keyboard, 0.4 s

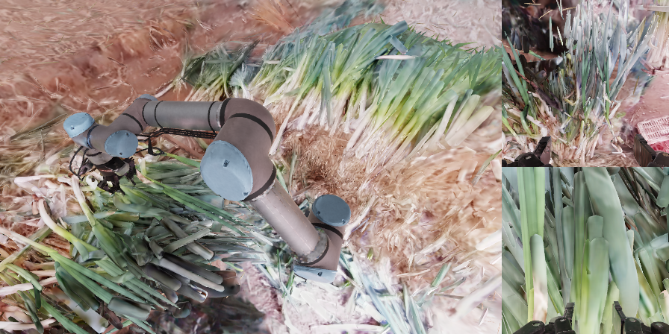R -454 813 521, 7 100 -4, -54 0 -84, 43. L -553 507 -253, -44 85 27, -52 0 -85, 88. Camera 1361, 0 80 60, 100 0 0

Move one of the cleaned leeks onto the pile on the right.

R> f34 s1 k1 l2 x1
